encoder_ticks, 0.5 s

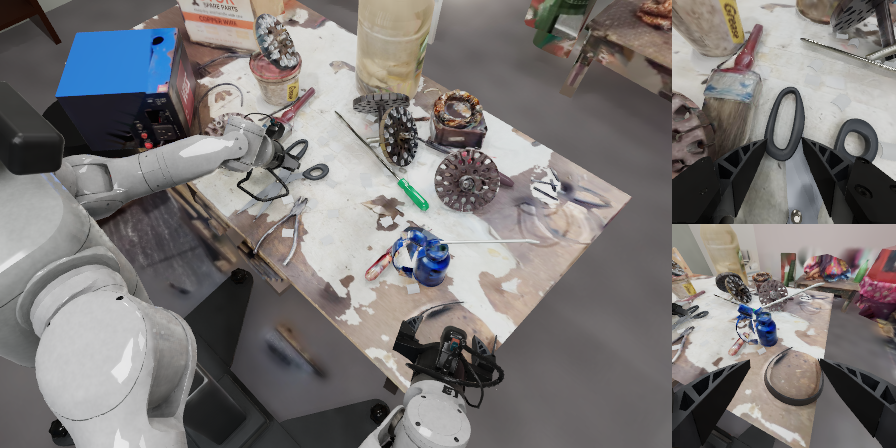R joints 13 30 -34 -113 60 14 23, 364 -411 182, 76 31 -57, 37 -93 -1, 89. L joints 72 -75 -60 -88 -71 38 66, 517 177 17, 54 18 -82, 31 -95 -1, 53. Camera 53 -459 942, 38 37 -85, 69 -72 -1
2195,2390,1658,762,2733,2210,2309,89,2868,1199,1367,1048,1246,2486,2804,53

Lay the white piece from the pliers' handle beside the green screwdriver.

2195,2390,1658,762,2733,2210,2309,89,2867,1198,1365,1048,1242,2486,2805,65
